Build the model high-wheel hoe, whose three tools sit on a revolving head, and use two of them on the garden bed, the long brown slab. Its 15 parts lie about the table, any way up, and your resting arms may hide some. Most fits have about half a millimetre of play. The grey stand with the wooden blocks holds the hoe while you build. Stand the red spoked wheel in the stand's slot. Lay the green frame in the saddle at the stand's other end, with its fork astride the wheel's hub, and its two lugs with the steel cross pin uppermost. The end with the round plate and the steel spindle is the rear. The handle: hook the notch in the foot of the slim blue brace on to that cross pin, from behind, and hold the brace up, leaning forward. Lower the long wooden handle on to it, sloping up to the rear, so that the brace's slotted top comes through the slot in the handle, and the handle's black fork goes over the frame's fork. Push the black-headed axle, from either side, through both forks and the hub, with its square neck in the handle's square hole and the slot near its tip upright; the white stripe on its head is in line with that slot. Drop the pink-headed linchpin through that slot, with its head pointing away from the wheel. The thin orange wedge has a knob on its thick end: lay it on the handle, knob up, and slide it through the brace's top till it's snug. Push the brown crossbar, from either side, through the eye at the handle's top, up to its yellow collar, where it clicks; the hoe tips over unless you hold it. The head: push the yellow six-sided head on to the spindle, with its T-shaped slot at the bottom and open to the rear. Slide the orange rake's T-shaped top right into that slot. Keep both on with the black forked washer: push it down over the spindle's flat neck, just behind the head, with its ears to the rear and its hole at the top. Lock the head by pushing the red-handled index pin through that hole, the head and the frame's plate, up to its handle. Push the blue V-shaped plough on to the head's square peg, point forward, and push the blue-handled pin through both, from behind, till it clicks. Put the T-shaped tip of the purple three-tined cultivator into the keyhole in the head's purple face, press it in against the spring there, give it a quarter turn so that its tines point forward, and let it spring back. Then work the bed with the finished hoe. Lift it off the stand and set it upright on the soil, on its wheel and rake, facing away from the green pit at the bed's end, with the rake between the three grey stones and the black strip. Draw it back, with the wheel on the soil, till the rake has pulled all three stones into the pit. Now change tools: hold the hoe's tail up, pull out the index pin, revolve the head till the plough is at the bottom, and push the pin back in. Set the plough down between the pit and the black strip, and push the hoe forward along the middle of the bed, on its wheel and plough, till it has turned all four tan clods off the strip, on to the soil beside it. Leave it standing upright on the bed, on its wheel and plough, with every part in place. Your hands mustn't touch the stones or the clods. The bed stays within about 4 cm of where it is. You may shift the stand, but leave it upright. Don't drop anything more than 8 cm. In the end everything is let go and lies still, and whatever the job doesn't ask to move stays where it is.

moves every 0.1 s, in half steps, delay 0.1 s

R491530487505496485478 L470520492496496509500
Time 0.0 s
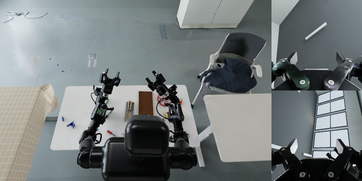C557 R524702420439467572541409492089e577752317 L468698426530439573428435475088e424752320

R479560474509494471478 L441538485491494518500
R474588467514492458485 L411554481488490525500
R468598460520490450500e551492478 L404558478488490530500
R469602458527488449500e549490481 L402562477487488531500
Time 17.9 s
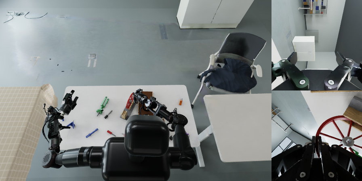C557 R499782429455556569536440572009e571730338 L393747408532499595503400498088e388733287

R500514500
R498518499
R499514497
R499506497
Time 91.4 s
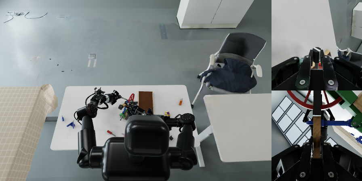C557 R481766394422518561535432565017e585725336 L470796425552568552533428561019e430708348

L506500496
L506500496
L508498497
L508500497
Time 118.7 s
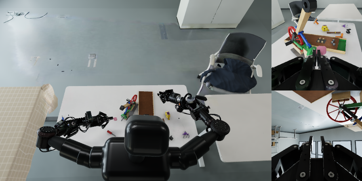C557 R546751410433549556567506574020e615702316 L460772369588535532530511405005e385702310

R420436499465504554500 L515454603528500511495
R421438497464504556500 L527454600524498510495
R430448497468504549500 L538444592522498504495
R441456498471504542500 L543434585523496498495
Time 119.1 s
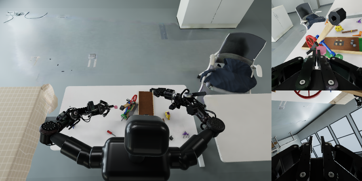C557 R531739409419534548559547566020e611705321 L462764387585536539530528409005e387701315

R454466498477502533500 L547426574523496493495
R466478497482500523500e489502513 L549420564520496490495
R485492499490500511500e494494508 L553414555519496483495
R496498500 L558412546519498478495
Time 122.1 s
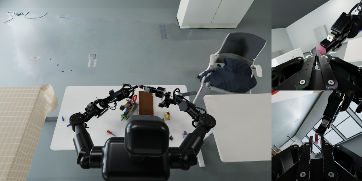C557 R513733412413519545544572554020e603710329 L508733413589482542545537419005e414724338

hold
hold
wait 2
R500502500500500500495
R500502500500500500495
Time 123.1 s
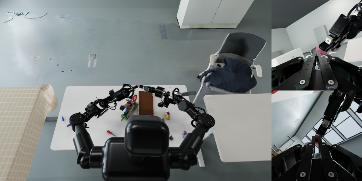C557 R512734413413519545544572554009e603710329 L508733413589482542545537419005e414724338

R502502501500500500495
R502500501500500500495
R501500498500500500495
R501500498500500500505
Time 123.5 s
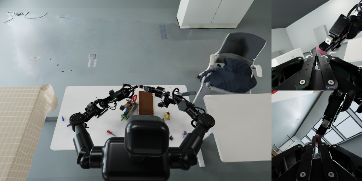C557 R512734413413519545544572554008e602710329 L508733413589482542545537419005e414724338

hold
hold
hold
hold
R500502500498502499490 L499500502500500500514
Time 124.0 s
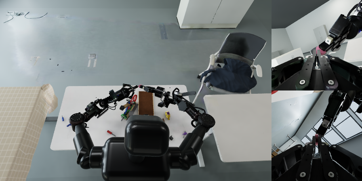C557 R512733413413519545544572554008e603710329 L508733413589482541545537419005e414724338

L499500502500500500509
L500500500500500500505
hold
hold
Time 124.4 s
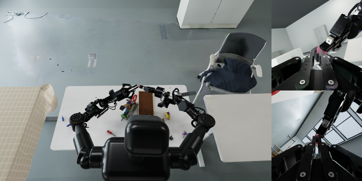C557 R512734412413520546545572553008e603710329 L508733413589482542545537419014e413724337

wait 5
L475504488
L451508476
L417514480489492495500
L400512483479486488500e429510437
R497530496508492484494 L385516493470476483500e431514427
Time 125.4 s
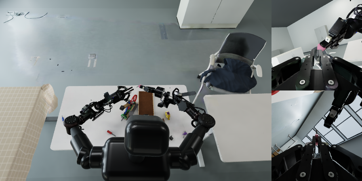C557 R512734412413520546545572553008e602710330 L497734409587481545549532419014e405724332

R492562494516484468494 L383522499466472479500
R483586489519478456494 L383532499466472479500
R482596487523476449494 L385538500466472479500
R482598487523476447494 L389546500469472481500
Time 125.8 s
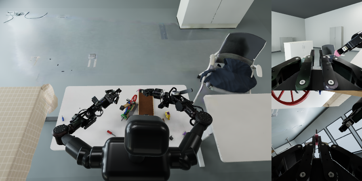C557 R511748411416537539554552566008e599709333 L473739409574481565567503425014e394725318

R481596489523476447494 L394552498471472482500e475512441
R481596489523476449494 L397560497471474482500e482518445
R483596489523476449494 L399566498474476481500
R486582491518482458494 L402570499477476484500
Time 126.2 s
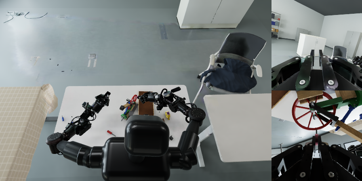C557 R508770409430562535555517582008e591708338 L451750409557487581578478441014e389727307

R488564492515486469494 L403572498478476485500
R494550495508492484494 L412572498481478484500
R496540498 L419572498482480487500
R500526500 L441558498487486489500e510532474
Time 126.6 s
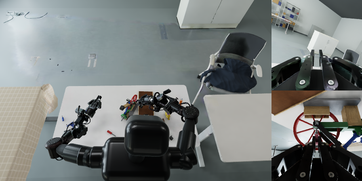C557 R506782408439571535550500587008e585709341 L432764409542494591583461459013e388730302

R499510497 L456544499490490493500e511532477
L468536498493490492500
L472530498495492496500
L487516498
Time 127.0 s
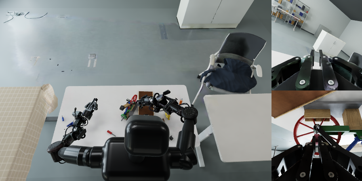C557 R506784408439571535550500587008e584711341 L423773409534498594583454469013e390735298

L496504500
hold
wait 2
R498500499499500497494
R498502499
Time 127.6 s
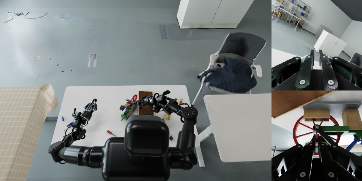C557 R506785408439572535549500587008e584711341 L422774408533498594583454470013e391735298

R499504502
R502506501
R500506500
R501506498
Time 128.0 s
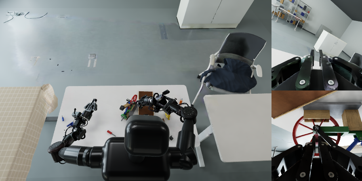C557 R506785408440572535549499587008e583711341 L422774408533498594583454470013e391735298

R500506500
R502508501
R503510499
R503514499
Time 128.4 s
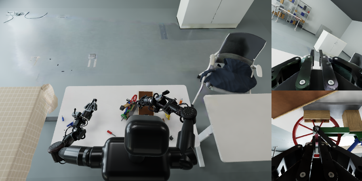C557 R506786408440572535549499587008e583711341 L422774408533498594583454470013e391735298

R501514498
R504518497
R504520497
R503510499
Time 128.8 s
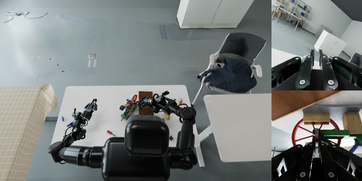C557 R506788408440572535549499587008e582712341 L422774408533498594583454470013e391735298

R503504499
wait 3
R502508501
R500514500
R500512500
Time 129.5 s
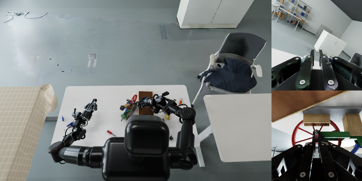C557 R506790408440572535549499587008e582713341 L422774408533498594583454470013e391735298

R500504500
hold
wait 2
R500500500500500500514
R500500500500500500509
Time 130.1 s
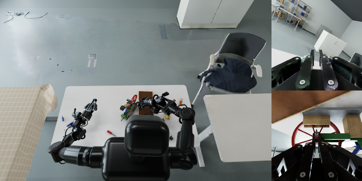C557 R506791408440572535549499587009e581714341 L422774408533498594583454470013e391735298

R500500500500500500506
hold
hold
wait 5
R519480489500500500515
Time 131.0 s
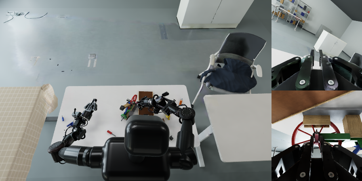C557 R506791408440572535549499587016e582713341 L422774408533498594583454470013e391735298

R536460480500500500515
R543452474512488493510
R542454465523478484500
R541472457532468475500
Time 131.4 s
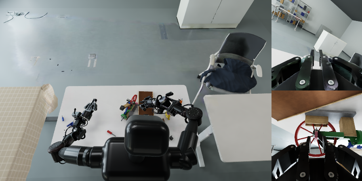C557 R513784403441573535544492589030e591708338 L422774408533498594583454470013e391735298

R535486455539460470500
R534494452542460469500
R534496452542460469500
R535500450542458469500
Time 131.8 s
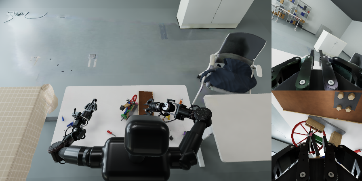C557 R521781393447574541512459590031e599699333 L422774408533498594583454470013e391735298

R534500452542460469500
R535504450540460468500
R535508450540460468500
R536512453540462468500
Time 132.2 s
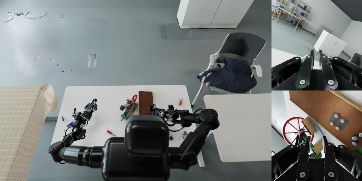C557 R528782383451572549473434570031e604694329 L422774408533498594583453470013e391735298

R537516451540460468500
R537518451540460468500
R539522452540462468500
R537526451540462468500
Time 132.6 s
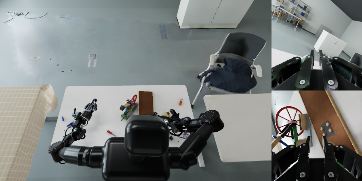C557 R536785374452567557439428534031e607693326 L422774408533498594583453470013e391735298

R539530448538462467500
R537534447538460467500
R537536447538460467500
R542542449538464467500e562564423
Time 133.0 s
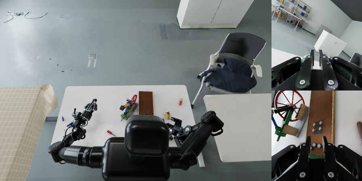C557 R542790363449560561420441490031e608697325 L422774408533498594583453470013e391735298

R549542453544462464500e562566408
R555550447548460461500e549564408
R559556442550456457500e539562410
R556556445545460462500e528554420
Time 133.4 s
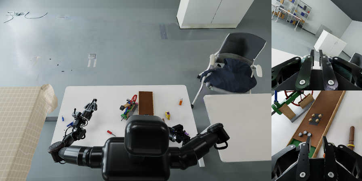C557 R548797354444553563417466455031e617707312 L422774408533498594583453470013e391735298

R550554451538466467500e519548429
R537544465524480478500
R526530479516488485500
R511514492508494493500
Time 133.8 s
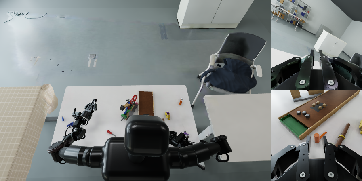C557 R556807345440549563427496432031e620716300 L422774408533498594583453470013e391735298

R504504500
hold
hold
Re505506471
Re508512442
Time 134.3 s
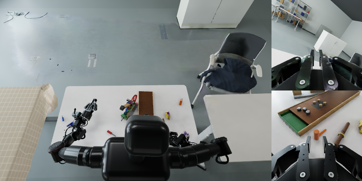C557 R557808345440549563428499431031e620717297 L422774408533498594583453470013e391735298

hold
R505500498
hold
hold
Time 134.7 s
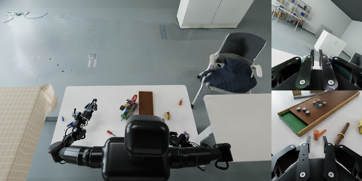C557 R557808345440549563427499431031e621719291 L422774408533498594583453470013e391735298

hold
R489508508
R483516516
R483514521
R491506514
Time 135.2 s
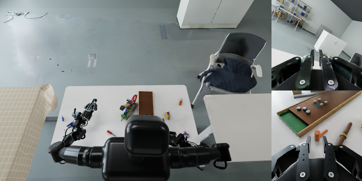C557 R555810346440550563428499431031e620721291 L422774408533498594583453470013e391735298

R493506510
R492508512e495518491
R491508514e494518488
R491508509
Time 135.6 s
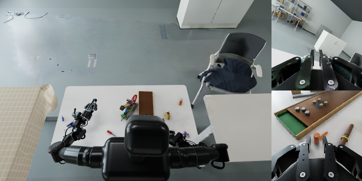C557 R553811348440549563428499431031e619723291 L422774408533498594583453470013e391735298

R491508509
R491508509
R494504508
R497502505
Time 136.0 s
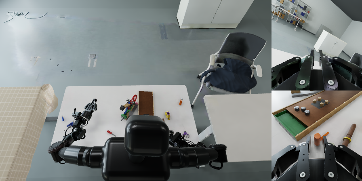C557 R551813349440550563428499431031e619725291 L422774408533498594583453470013e391735298

R500500504
hold
R498498504
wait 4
R499498502502500501470
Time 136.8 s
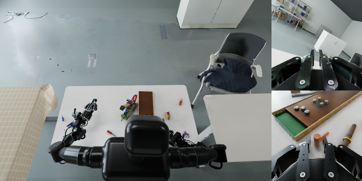C557 R551813350440550563428499431031e618726291 L422774408533498594583453470013e391735298

R499500502502500501470
R500500500500500500482
R501502498500500500487
R503502499500500500487
